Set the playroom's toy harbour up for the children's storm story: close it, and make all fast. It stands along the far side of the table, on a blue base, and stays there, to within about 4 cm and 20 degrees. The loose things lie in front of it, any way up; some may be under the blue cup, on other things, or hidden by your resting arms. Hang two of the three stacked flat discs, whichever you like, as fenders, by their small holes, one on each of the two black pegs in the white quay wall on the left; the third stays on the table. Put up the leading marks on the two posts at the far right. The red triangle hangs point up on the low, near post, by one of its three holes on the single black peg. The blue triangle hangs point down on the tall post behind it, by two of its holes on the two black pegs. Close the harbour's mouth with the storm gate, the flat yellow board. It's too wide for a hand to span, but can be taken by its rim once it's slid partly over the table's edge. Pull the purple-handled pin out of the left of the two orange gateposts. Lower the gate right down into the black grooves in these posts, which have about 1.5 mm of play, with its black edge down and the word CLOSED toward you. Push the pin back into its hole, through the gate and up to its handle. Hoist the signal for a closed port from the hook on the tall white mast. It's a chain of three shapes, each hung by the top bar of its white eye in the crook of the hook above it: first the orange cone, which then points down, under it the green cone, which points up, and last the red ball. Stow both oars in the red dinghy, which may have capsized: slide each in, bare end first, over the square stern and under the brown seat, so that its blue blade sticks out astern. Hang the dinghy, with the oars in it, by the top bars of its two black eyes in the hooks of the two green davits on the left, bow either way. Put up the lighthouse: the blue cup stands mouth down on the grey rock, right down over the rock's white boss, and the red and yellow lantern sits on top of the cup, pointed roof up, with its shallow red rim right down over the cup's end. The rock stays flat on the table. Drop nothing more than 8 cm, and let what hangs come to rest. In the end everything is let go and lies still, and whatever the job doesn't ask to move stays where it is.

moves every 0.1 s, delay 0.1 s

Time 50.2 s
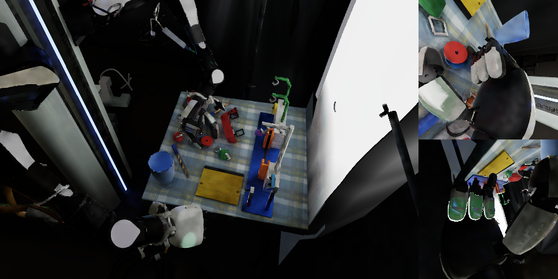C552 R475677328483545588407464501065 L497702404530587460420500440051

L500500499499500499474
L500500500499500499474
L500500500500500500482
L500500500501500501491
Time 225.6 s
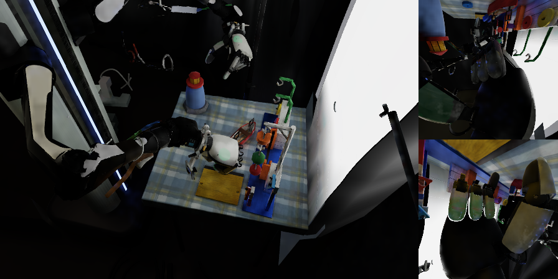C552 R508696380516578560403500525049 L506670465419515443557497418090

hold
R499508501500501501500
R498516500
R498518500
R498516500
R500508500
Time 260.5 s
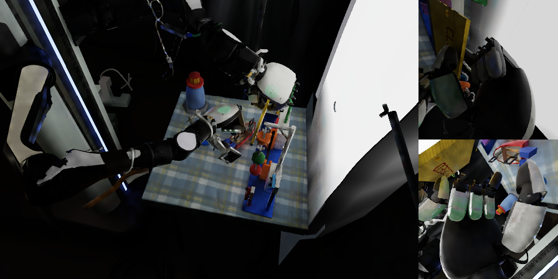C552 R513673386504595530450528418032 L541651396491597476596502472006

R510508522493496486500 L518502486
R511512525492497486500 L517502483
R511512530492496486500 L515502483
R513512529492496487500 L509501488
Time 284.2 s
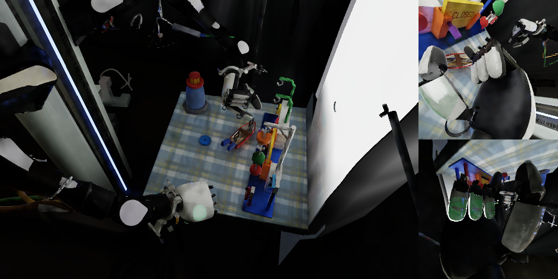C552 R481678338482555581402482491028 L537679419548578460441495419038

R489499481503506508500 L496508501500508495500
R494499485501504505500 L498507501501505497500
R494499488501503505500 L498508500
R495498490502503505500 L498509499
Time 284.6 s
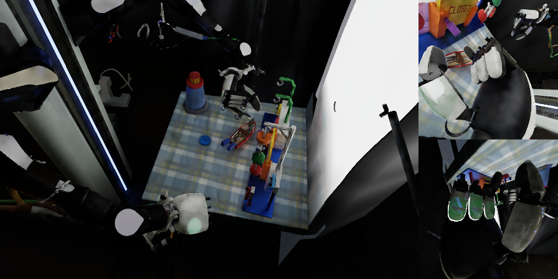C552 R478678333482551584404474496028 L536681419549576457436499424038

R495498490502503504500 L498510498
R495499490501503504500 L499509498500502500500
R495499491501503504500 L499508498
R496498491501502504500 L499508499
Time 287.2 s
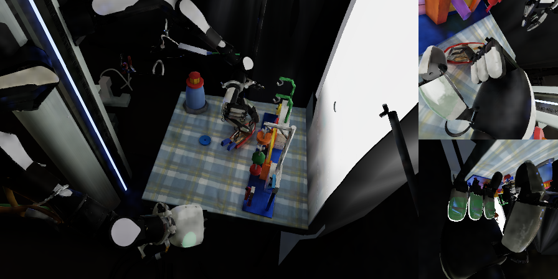C552 R475677328483545587407464500028 L537695418546577456432499427038

L500501500500500500470
L500501500500500500479
L499500499500500500490
L500500500500500500490
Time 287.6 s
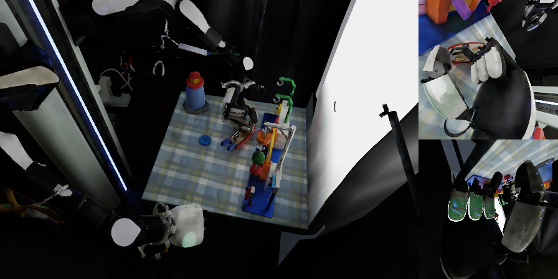C552 R475677328483545587407464500028 L537695418546577456432499426025

L500500500500500500490
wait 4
L500489500
L500479500
L503470506500496499490
L508463513499491498490
L516458523500486498490
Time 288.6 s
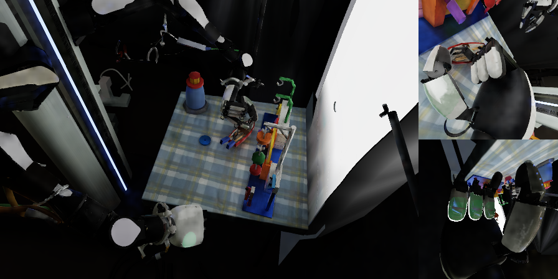C552 R475677328483545587407464500028 L537689419547578459435500424025

L522454529500483499490
L525451532500481498490
L525451534500481497490
L520458530499482497490
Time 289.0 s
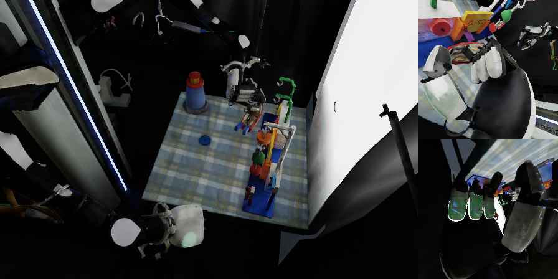C552 R475677328483545587407464500028 L544673428556578472454501411025

L516463526499483497490
L512476517500487499490
L510484509500491498490
L509494503500495498490
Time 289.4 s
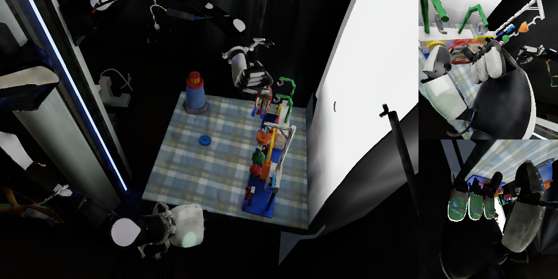C552 R475677328483545587407464500028 L549664435561577482470501405025

L508499500
L507501498
L508502497
L505501498
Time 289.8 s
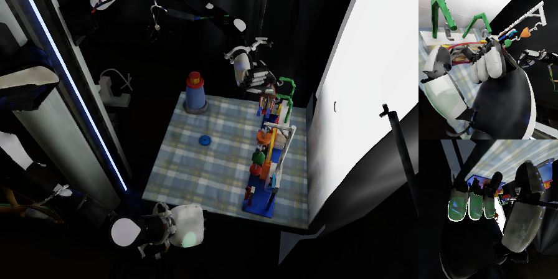C552 R475677328483545587407464500028 L552664435562577484473502404025

L502500498
hold
L501498500
L501498500
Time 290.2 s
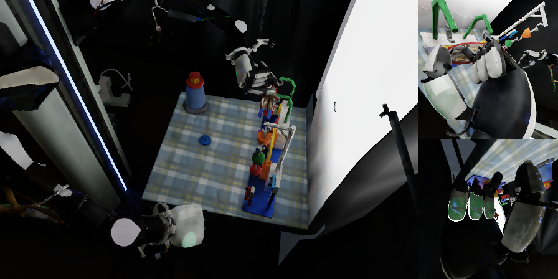C552 R475677328483545587407464500029 L553664435562577484473502404025

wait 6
L503498502499500501490
L505496503498500502490
L505496503
L502498502
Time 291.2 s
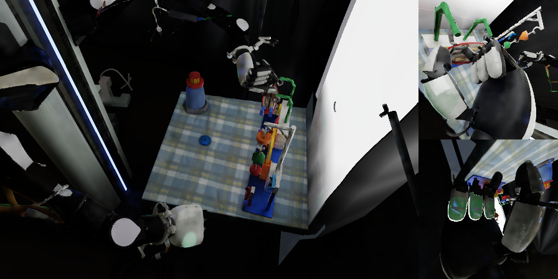C552 R475677328483545587407464500029 L554663436561577482473499404025

hold
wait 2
L502502498
L506503497501501500490
L508503496
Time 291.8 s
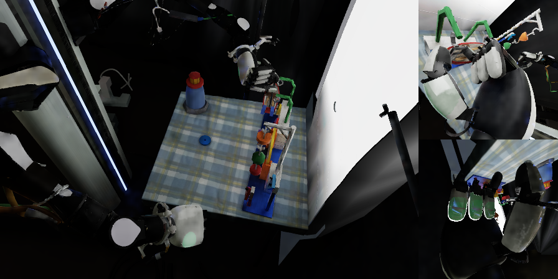C552 R475677328483545587407464500029 L555663436561577482472500404025

L509501496
L506500497
L504503498
L503505499
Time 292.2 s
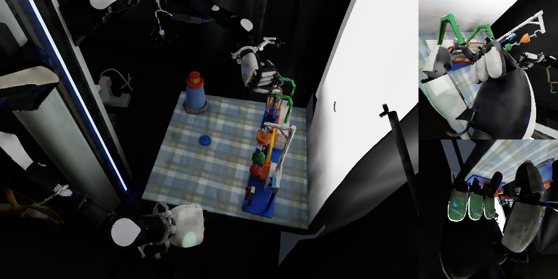C552 R475677328483545587407464500029 L557664435561577482472500404025

L502507499
L501508499
L500506499
L500503499
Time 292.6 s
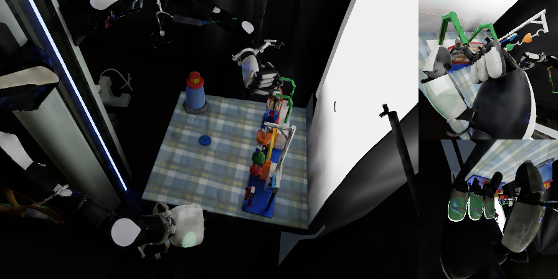C552 R475677328483545587407464500029 L558666434561577482472500404025

hold
hold
hold
L500500501500500500520
L500500501500500500520
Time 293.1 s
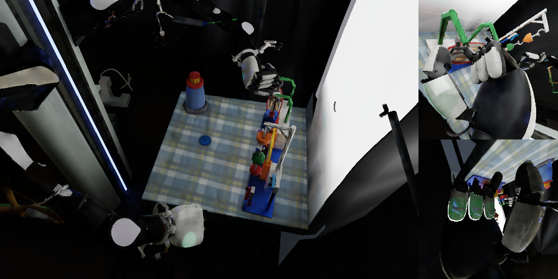C552 R475677328483545587407464500029 L558666434561577482472500404025

L500500501500500500514
L500501501501500500509
L500501500500500500507
L500500500500500500505
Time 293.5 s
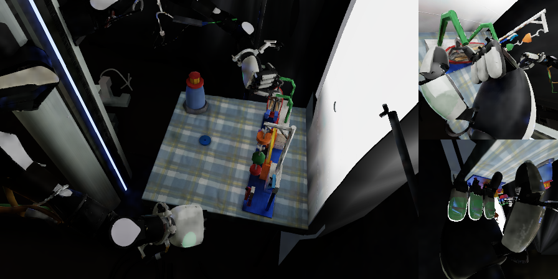C552 R475677328483545587407464500029 L558666434561577482472500404033

L500501500500500500505
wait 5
L490497503
L481495506
L474493508
L474491512
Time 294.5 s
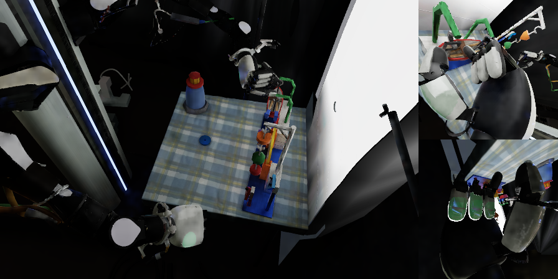C552 R475677328483545587407464500029 L554665434561577481471499404034

L472488514
L473487514
L476488513
L486492509
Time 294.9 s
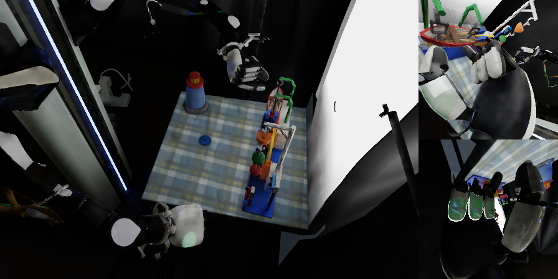C552 R475677328483545587407464500029 L544661437561577481471499404034

L489494508
L489494507
L488495506
L490495506
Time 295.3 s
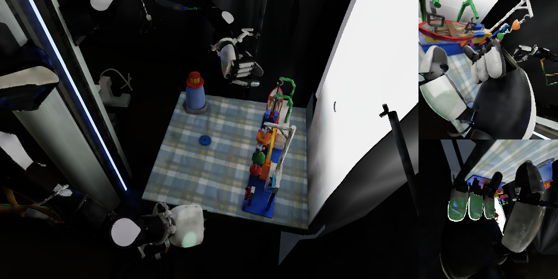C552 R475677328483545587407464500029 L539659439561577481471499404034

L491496505
L492496504
L493496504
L493497504
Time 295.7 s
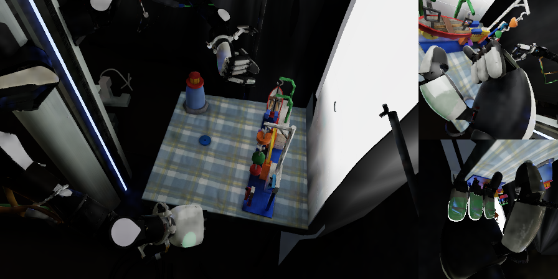C552 R475677328483545587407464500029 L536657440561577481471499404034

L494497504
L496498503
L499499502
hold
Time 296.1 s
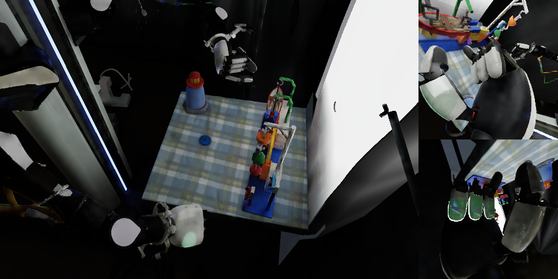C552 R475677328483545587407464500029 L534656441561577481471499404034

hold
hold
hold
hold
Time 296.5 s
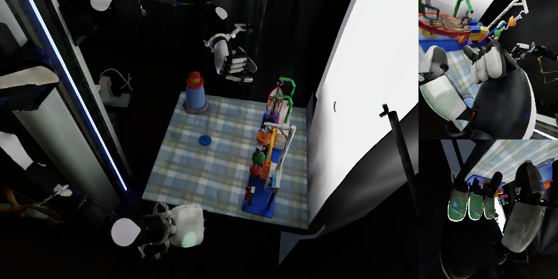C552 R475677328483545587407464500029 L534656441561577481471499404034

hold
hold
hold
hold
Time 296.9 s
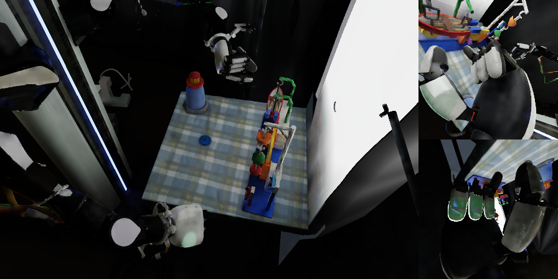C552 R475677328483545587407464500029 L534656442561577481472499404034

hold
hold
hold
hold
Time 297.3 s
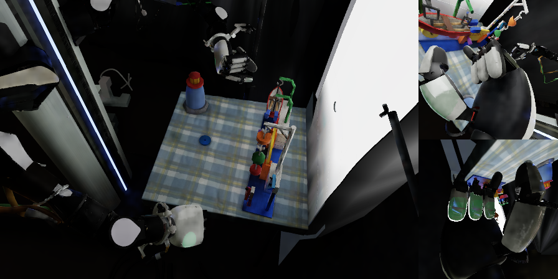C552 R475677328483545587407464500029 L534656442561577481472499404034

done
